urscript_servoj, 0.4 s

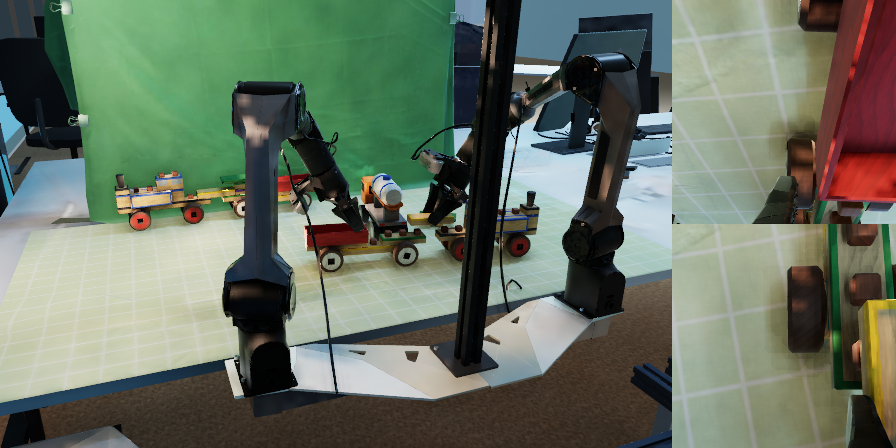R joints 13 88 -51 40 50 -93, 273 -128 98, 9 50 -86, 99 -17 1, 31. L joints -25 104 -76 -32 62 -92, 297 44 100, -9 -48 -87, 99 -16 -1, 72. Camera -689 424 499, 88 -31 -36, -33 -94 0
servoj([0.2226, 1.5386, -0.8895, 0.6936, 0.8708, -1.6189]) # right
rq_move(177) # right
servoj([-0.4448, 1.8214, -1.3275, -0.5610, 1.0757, -1.6033]) # left
rq_move(70) # left

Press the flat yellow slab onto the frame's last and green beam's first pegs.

servoj([0.1496, 1.5392, -0.8137, 0.8453, 0.8825, -1.8127]) # right
rq_move(206) # right
rq_move(68) # left
